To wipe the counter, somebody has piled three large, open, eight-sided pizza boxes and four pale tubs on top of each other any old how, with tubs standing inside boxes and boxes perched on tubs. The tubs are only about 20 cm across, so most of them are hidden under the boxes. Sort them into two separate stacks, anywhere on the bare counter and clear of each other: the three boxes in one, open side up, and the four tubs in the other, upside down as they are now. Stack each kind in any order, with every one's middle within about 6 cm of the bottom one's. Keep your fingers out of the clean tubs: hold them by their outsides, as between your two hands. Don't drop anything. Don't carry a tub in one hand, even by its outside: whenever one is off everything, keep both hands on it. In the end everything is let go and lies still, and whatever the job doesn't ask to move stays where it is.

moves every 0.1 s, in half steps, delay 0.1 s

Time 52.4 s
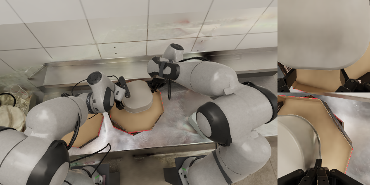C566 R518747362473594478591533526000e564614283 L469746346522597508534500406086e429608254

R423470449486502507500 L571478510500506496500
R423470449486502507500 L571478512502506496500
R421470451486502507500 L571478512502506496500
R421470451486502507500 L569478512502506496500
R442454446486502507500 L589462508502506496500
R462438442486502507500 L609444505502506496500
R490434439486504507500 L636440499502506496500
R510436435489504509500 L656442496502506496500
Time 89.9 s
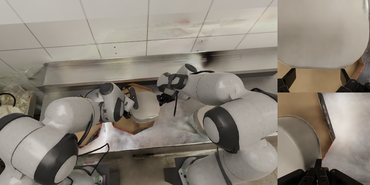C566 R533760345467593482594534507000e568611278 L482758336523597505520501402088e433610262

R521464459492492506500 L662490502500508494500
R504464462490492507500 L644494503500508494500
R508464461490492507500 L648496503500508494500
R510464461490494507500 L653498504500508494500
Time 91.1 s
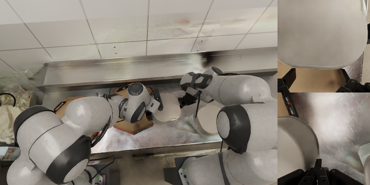C566 R565760341469593483594533508000e576609274 L514755332522597504520499402088e442613265

R509466459489492509500 L659510504504508494500
R492466462489494509500 L643510505503508492500
R492466462489494511500 L643514505503508492500
R496468464489494511500 L649514505503508492500
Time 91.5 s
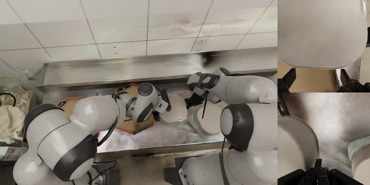C566 R575760339469594483594532508000e579609273 L524754331522597503520499402088e446615267

R508468463489494511500 L663512504503506492500
R492468466489494511500 L647510505505506492500
R496468466489496511500 L653510504505506492500
R498470468489494513500 L657510504505506492500
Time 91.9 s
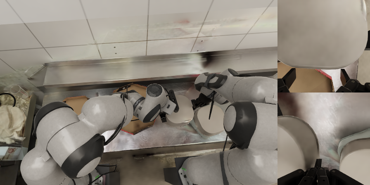C566 R585760337470594483594532509000e581609273 L534755329522598503519498402088e450618269

R508472467489494513500 L669510503505506492500
R490472469487494513500 L651512506505506490500
R492474468487496513500 L655514504505506490500
R496478470485494513500 L659516506505506490500
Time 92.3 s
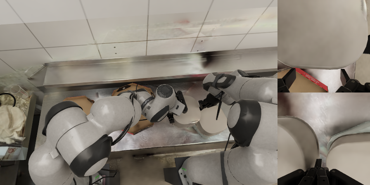C566 R595760336470594485595531509000e583609272 L544754328521598502520498402088e455621270

R478480471485494513500 L643514507507508490500
R488484471485494513500 L655514506507508490500
R496488470485494513500 L663514504507508490500
R480488471485494513500 L647514505507508490500
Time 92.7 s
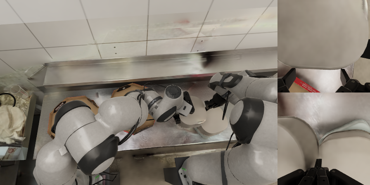C566 R604759335471594485595531509000e585610273 L553755327520598502520498402088e459624271

R488488471485496515500 L658514502507508488500
R494490470485496515500 L664516502507508488500
R478488473485496515500 L649516505507508488500
R488490473483496515500 L658516502509508487500
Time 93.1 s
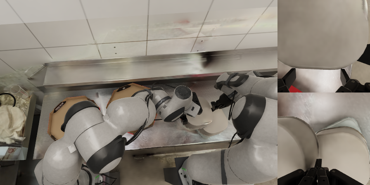C566 R614760334472595485595530509000e587610274 L563755326520598501520497402088e464628272

R494492472483496515500 L664520502509508487500
R476490473483496517500 L648518503509508487500
R484492473485496517500 L656522500509508485500
R492494472485496517500 L662524500509508485500
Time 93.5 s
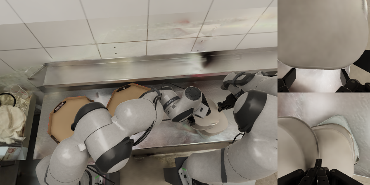C566 R623760333472595485595529509000e589612277 L571755325519598502520498402088e469632273

R474494476485496517500 L646524503509508485500
R482496475485496517500 L654526502509510485500
R463494478485496519500 L632524504509510485500
R465500478485496519500 L636530503509510485500
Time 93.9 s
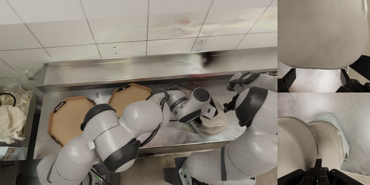C566 R633761332473595485595529510000e592614280 L582756323519598501521497402088e475637273

R465502478485496519500 L636536501509508485500
R465506478485498519500 L636538501509508485500
R453502479485498519500 L624536502509508485500
R437508482485498521500 L609542505509510485500
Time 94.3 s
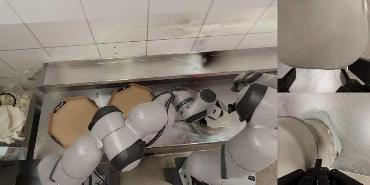C566 R639763331474595484595528511000e594616283 L588757323519598501521497402088e479642274

R423510485485498521500 L595544508509510485500
R415512485485500521500 L587544508511508485500
R411512486487500523500 L585542509511508485500
R409508486489500523500 L583532511511508483500
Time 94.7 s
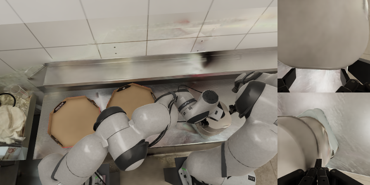C566 R643766330474595482596528511000e596618286 L591761322518598500520497402088e481647274

R407510486489500523500 L583530511511508483500
R407516486489500521500 L583530511511510483500
R409522484489500521500 L583532511511510481500
R409522484489500521500 L585530511513510481500
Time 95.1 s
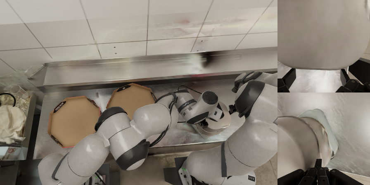C566 R643766331474595483595528510000e596618287 L591764322517598500521496402088e482648275

R409522484489498521500 L585524513513510481500
R411520484489498521500 L587518512513510481500
R411518484489498521500 L589512512513510479500
R413518484489500519500 L589510512513510479500
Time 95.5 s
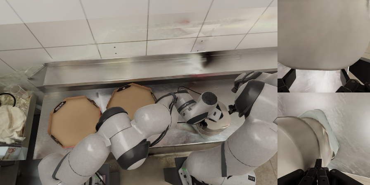C566 R642767331473595483595529510000e596618287 L591766322517599500521496402088e483649275

R413518484487500519500 L589510512513510479500
R413518484487500519500 L589510512513510479500
R413518484487500519500 L589510512513510479500
R413518484487500519500 L589510512513510479500
R437514486487500519500 L565508510513510479500
R461510492487500519500 L538504506513510479500
R488504497487500519500 L512500501513510481500
R510498499489500519500 L480496493511510483500
R516460501491500517500 L465470492509510487500
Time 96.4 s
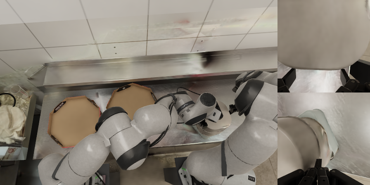C566 R643767331471594481595531510000e597619289 L592766322521598502521498402088e482648275

R524422504493500512500 L455448491506510494500
R506406506495500508500 L436446500504508500500
R484400501496500504500 L423452511502508502500
R455418493 L403478518500508506500
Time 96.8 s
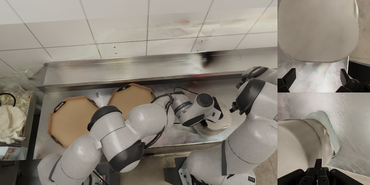C566 R644760334466592480593536510001e598619288 L590756321526596505520499402088e477640273

R433438488494502500500 L389500521499506508500
R417458485492504499500 L381516522499506508500
R409470484490504499500 L381522522499504508500
R409476484492504499500 L383522519498504506495
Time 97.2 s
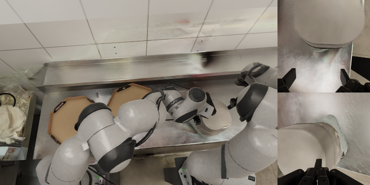C566 R636753336464591481592538511001e594615282 L577752326524597505520500402088e470633273

R415478485494504496500 L387520519498502506495
R419480487494506494500 L391518521498502504494
R421480489496506494500 L391518521498500504500
R421482491496506494500 L393518523498500504500
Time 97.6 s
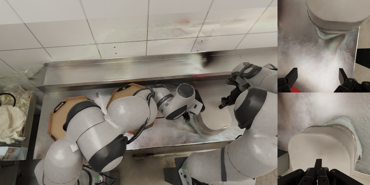C566 R623752336463591479591539510001e591613279 L564752329520598504523499403083e465628273

R419484493498506494500 L393520523500498504500
R420486495498506494500 L395520523500498502500
R418486497500508494500 L395520523500496502500
R418486497500508496500 L393520523500496502500
